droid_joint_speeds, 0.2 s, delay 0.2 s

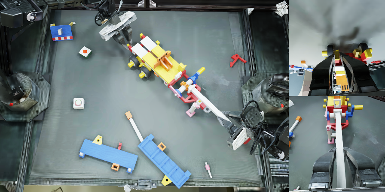R joints 72 -1 52 128 -84 -33, -97 -260 108, 63 61 -48, 69 -72 -1, 15. L joints 43 24 6 145 -65 106, 202 71 62, -38 -35 -86, 68 -73 0, 10. Camera -362 5 993, 35 0 -93, 1 -100 0

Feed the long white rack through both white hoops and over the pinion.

[-0.09, -0.02, 0.04, -0.07, 0.05, -0.02, 1.00, 0.00, 0.00, 0.00, 0.00, 0.00, 0.00, 1.00]
